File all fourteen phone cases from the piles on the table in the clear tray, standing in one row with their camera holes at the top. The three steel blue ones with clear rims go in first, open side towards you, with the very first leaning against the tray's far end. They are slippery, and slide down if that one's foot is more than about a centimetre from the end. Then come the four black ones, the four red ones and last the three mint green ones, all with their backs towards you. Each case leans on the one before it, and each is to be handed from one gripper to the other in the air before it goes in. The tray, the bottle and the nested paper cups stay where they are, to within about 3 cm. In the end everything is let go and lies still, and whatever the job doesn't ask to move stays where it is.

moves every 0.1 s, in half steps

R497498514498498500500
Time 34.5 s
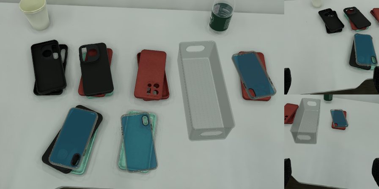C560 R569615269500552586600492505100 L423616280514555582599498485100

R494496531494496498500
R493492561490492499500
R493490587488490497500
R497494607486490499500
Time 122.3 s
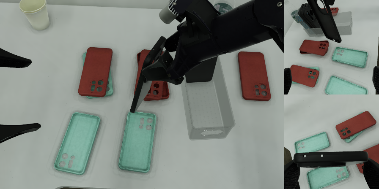C560 R510608333437574521550519584079 L461599309573558535524526406098

R584524575479566470490 L495500508
R586524573484570471490 L497500506
R586520571490572475490 L498498504
R586518569492574477490
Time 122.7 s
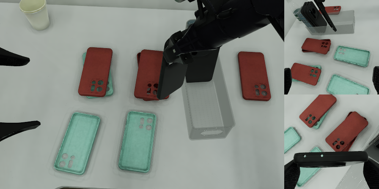C560 R521611342458585530577516562079 L460599310572559536525526407098

R586514567498574478490
R583510563502574480490
R573508554507566483490
R562504549511560485490
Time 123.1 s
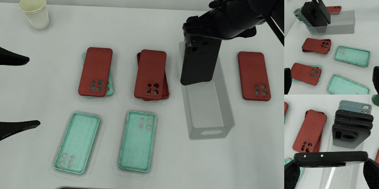C560 R536615352487590541597504522079 L460599310572559536525527407098

R545500538513544489490
R533496533513534493490
R516494525512518497490
R505492518510508499490
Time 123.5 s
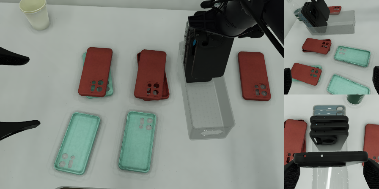C560 R542616355499589545600499505079 L460599310572559536525527407098

R499490512508502499490
R499492512508502499490
R499492510506500502490
R499492510506500502490
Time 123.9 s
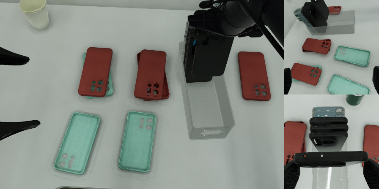C560 R542616355500589546600499504079 L460599310572559536525527407098

R499494510
R498494506
R500496504
hold
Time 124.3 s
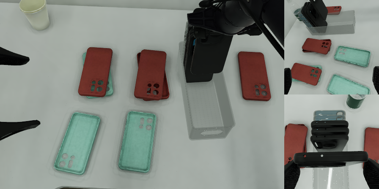C560 R541615356499588547600499504079 L460599310572559536525527407098

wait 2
R500516502
R498534502
R498560504
R500578502496502498490
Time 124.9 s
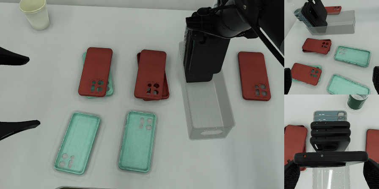C560 R541619357499587549600499504079 L460599310572559536525527407098

R500562500
R500558502
R500552502
R500546500496500500490
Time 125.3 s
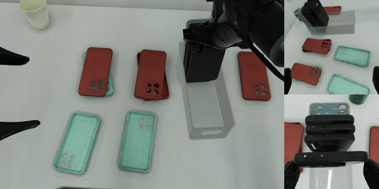C560 R541628358499588548600499504079 L460599310572559536525527407098

R502544500
R502540500
R500538500
R502530498
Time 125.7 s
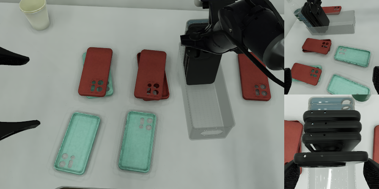C560 R540633359499588548600499505079 L460599310572559536525527407098

R502526500
R504524500494502498490
R504526502494502498490
R504522504494502498490
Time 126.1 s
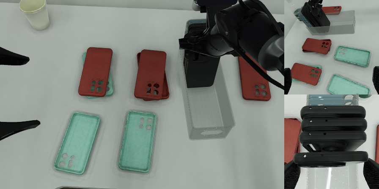C560 R540636360499589546600498505079 L460599310572559536525527407098

R505514508
R505506508494502500490
R506506503494502500490
R508506497494502500490
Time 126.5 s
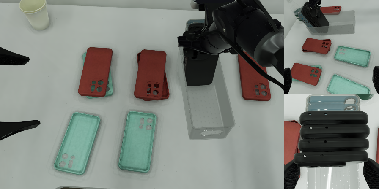C560 R540637362499589546600498504079 L460599310572559536525527407098

R507506493494502500490
R505506494
R505506494
R506506496
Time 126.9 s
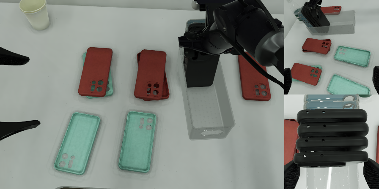C560 R540637361500590544600499504079 L460599310572559536525527407098

R504504498
hold
hold
hold
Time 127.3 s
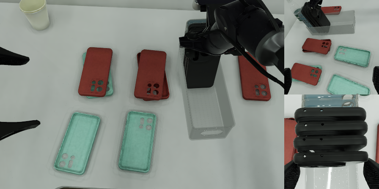C560 R541638361500590543600499504079 L460599310572559536525527407098

R500500500500500498522
R500500500500500498522
R500500498500500500514
hold
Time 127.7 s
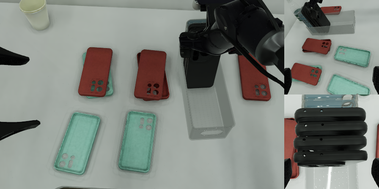C560 R541637361500590543600499504099 L460599310572559536525527407098

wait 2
R499490486
R500480472
R506460445
R512440425
R552460446504498504500
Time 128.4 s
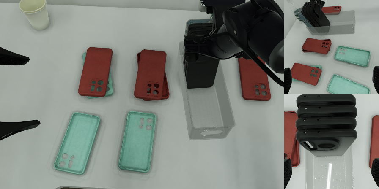C560 R543632353500590543600499504099 L460599310572559536525527407098

R590488475508496505500
R617516503514498505500
R626528520518502505500
R616540525526506502500
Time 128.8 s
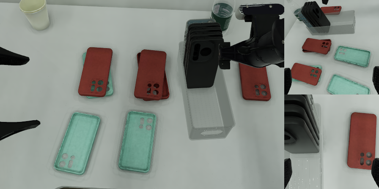C560 R559634352498588547600501503099 L460599310572559536525527407098

R612550525530510498500
R592562519532512495500
R575568514534514495500
R546568504530510498500
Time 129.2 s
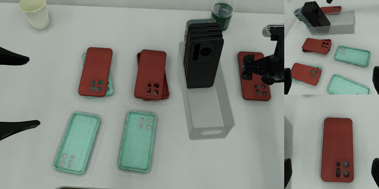C560 R576646354503579561600499496099 L460599310572559536525527407098

R528566498526508500500
R514548495520504500500
R506532496516504501500
R504516498510502501500
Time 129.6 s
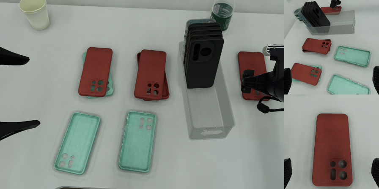C560 R579654353505573569600499494099 L460599310572559536525527407098

R502506500506500502500
hold
hold
R502504500
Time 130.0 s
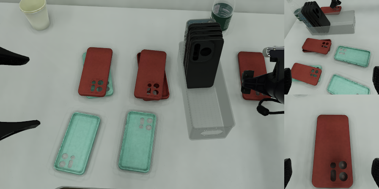C560 R579654353504572570600500494099 L460599310572559536525527407098

R502504500
hold
hold
hold
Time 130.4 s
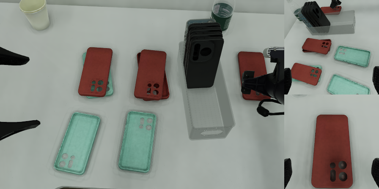C560 R579655353504571570600500494099 L460599310572559536525527407098

hold
hold
R501514512
R502526524
R503538534
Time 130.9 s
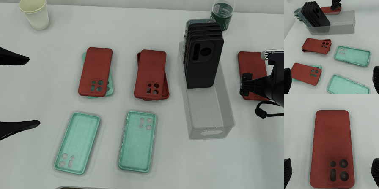C560 R579658354504572569600500494099 L460599310572559536525527407098

R505536542
R505530540
R505520534
R502514528
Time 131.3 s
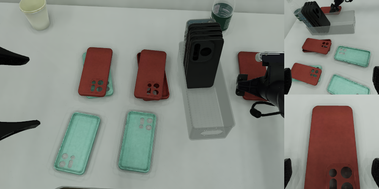C560 R579666358504573568600500494099 L460599310572559536525527407098

R502512524
R502510522
R502506520
R501502518
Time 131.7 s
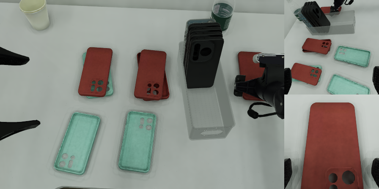C560 R579670360504573568600500494099 L460599310572559536525527407098

R501500518
R501502518
R501504518
R501498516
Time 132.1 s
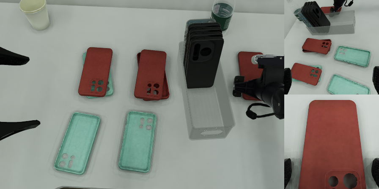C560 R579672361504573569600500494099 L460599310572559536525527407098

R501494514
R501492510
R501492510
R501492510
R501492510
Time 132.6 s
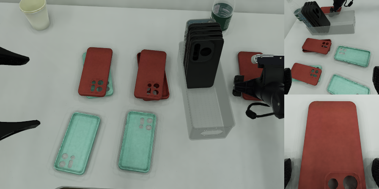C560 R579672361504572569600500494099 L460599310572559536525527407098

R501492508
R500494506
R500496504
hold
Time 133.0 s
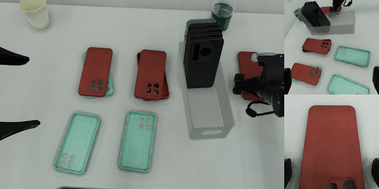C560 R580671362504571570600500494099 L460599310572559536525527407098

hold
hold
hold
R500500498500502500464
R500500498500502500464
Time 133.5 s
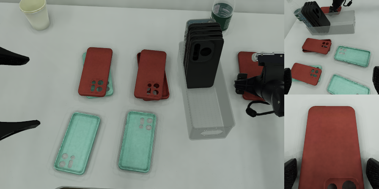C560 R580671363504571570600500494085 L460599310572559536525527407098

R500500498500500500478
R498500498500500500491
R498500498500500500491
R498500498500500500491
R498484498 L504504504498504502500
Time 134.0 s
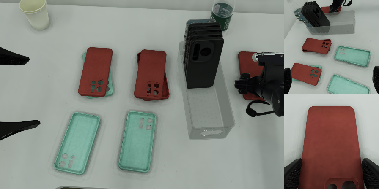C560 R580671363505571570600500493072 L460599310572559536525527407098

R498466498 L509508509498508504500
R495436484498498498490 L520514518499514510500
R492412471498496496490 L528520524499520512500
R483404443495490492490 L539528533501526516500
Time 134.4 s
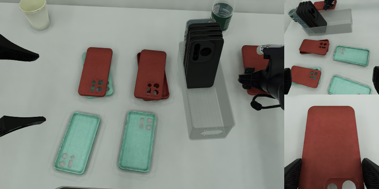C560 R580660360505571570600499494072 L463600313572562530517526405098

R478410422493486491490 L545534538504530520500
R474422400491484491490 L553538538506532522500
R471430390491484491490 L557538537508534521500
R466440384493478489490 L561540537508536521500
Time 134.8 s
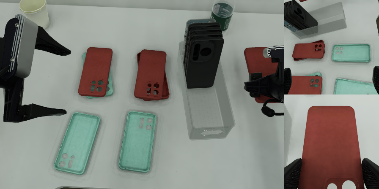C560 R576646345503573569600494502072 L472606319569570518497528404098

R462448381493476487490 L563542535508536521500
R437460391493464485490 L565542531510536519500
R416468403493458485490 L565542531510536519500
R392476431497446482490 L565542531510538519500
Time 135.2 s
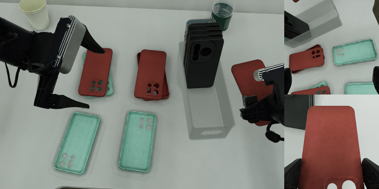C560 R564637329495574567597486522072 L483612325564576508475531408098

R380480452499442482490 L563542533510538521500
R371484470503440482490 L561546529510538521500
R368486483505442484490 L556548526508538521500
R367482491507446487490 L554552518505536518500
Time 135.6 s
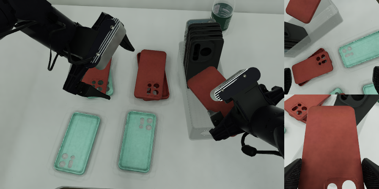C560 R543635324479574564582478553072 L493619332557582501455533417098

R365486495507450487490 L549556514503532516500
R377494492507456489490 L543556505503524512500
R391498491505462492490 L536554497501516510500
R417500491504472496490 L530548494500510506500
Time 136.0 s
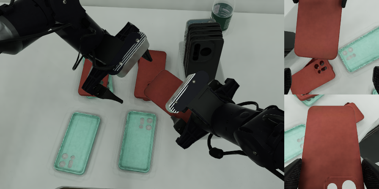C560 R523634322468574559565472571072 L500628333551586495444529423098

R435496495504478498490 L526540496502506502500
R460496499504488498490 L522534500
R478496502502494500490 L518534499
R490496503 L516532495
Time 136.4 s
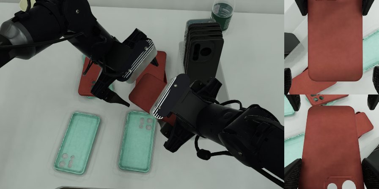C560 R518634321465574557559470575072 L503633334551586496443531424098

R494496504 L513530493
R494496504 L511520491
R494496504 L507514491
R496498504 L505510490
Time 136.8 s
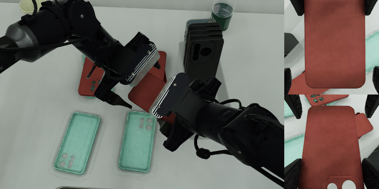C560 R517634322464574557559470575072 L504635334551586496443531424098

L505510490
L505508490
L505508492
L503506494
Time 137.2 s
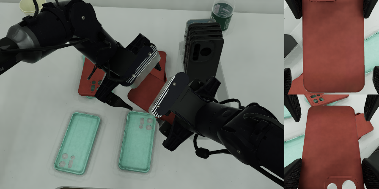C560 R517634322464574557559470575072 L504635333551586496442530424098

L502504496
L502504498
hold
hold
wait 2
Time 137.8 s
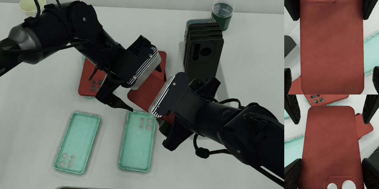C560 R517634322464574557559470575072 L504636333551586495442530424098

L500500500500500500464
L498500500500500500464
L500500500500500500478
L500500500500500500491
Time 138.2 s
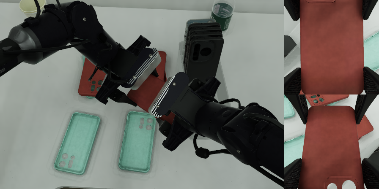C560 R517634322464574557559470575072 L504636333551586495442530424072

L498500500500500500491
L500498500500500500491
R500498500500500500528
R500498498500500500528
R502490494500500500519
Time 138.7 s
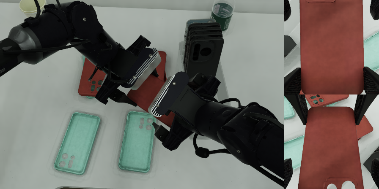C560 R517634322464573558559470575098 L504636333551586495442530424072

R505482488
R508462477
R511444467
R519434462494508504500 L498500500502492496490
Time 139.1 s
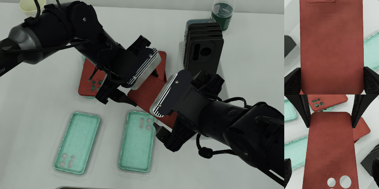C560 R517627320463573558559470575099 L504636333551586495442530424072

R523432460487518509500 L496498500503482492490
R526446470479530516500 L494496504507464485490
R524460478474538522500 L493490511510448479490
R523472486470542525500 L493492515512436475490
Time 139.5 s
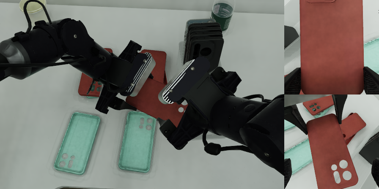C560 R520618316465575557572482567099 L503638332556583508459535416072

R521476488468542527500 L491496519512430473490
R519480492468544527500 L490498521514428471490
R520482494468546527500 L488498523514428471490
R518484497468546527500 L486498525516430473490
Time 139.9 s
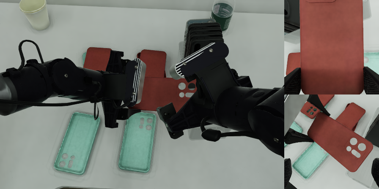C560 R521614316466578553587504550099 L501641334558574535498544410072

R516488499468546525500 L484494525518432472490
R512494501466544525500 L484490523520434470490
R508500505466544525500 L484486521522436470490
R505506510464544525500 L487480517525440468490
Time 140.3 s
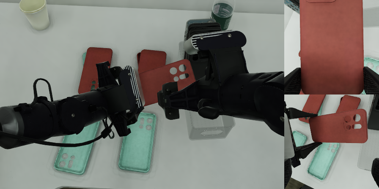C560 R522611317466581548594524526099 L499642336550561561534550421072

R501508512464544525500 L489476513527444468490
R499512516464544525500 L494474502529450466490
R498514520464544525500 L500472496531454463490
R494516527464544523500 L503468488531462463490
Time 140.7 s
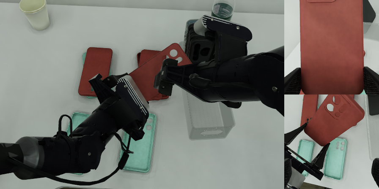C560 R520612321465584542592540497099 L499639336540542581562553442072

R494516531464544523500 L507464481531468465490
R495514537464542523500 L507466481528478472490
R495512541466542523500 L507470483522484476490
R496502548473532518500 L501480492515490485490
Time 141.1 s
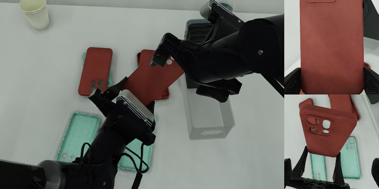C560 R518613329463585537582549470099 L501635332535526590575550457072

R498494554479522512500 L500486498507494491490
R500500548486512505500 L498490502506498496490
R499510538490506501500 L498492502
R500522522492502499500 L500490502
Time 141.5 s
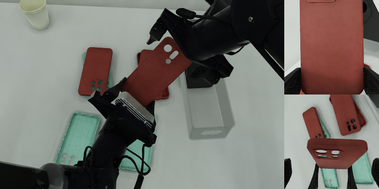C560 R516612337461585535577551462099 L500635332533524591577549459072

R499526512494502498500 L500492500
R502520504 L502492500
R504512502 L502496500
R504508498
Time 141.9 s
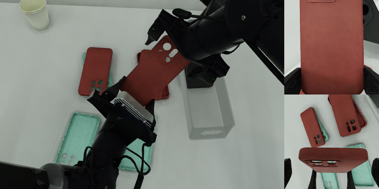C560 R516615339462586534577550461099 L500634333533522592577549460072

R504506498
R504506498
R504506498
R504506498
R504506498
R504506498
R504506498
R502504498
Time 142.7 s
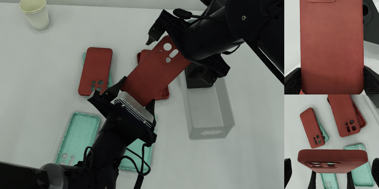C560 R516615339462586534577550460099 L500634332534522591577549460072

hold
hold
hold
R500500498498500500464
R500500498498500500464
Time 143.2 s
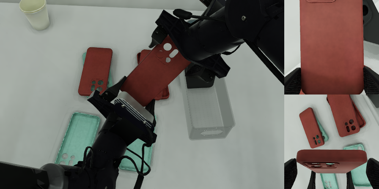C560 R516615339462586533577549460079 L501634332534522591577549460072

R500500498500500500478
R500498500500500500492
R500498500500500500492
R500498500500500500492
L500500500500500500528
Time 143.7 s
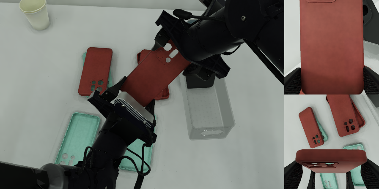C560 R516615339462586533577549460072 L501634332534522591577549460076

L500498500500500500528
L497492484500500500519
L493488468
L487488467488500495500
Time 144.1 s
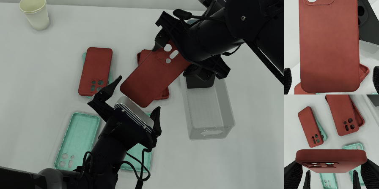C560 R516616338462587533577549459072 L501633329535522591577549459098

L484488475477502490500
R501496508504498498490 L487504509461504485500
R503494514506496496490 L493520537450508482500
R508492521509492491490 L486526555446508480500
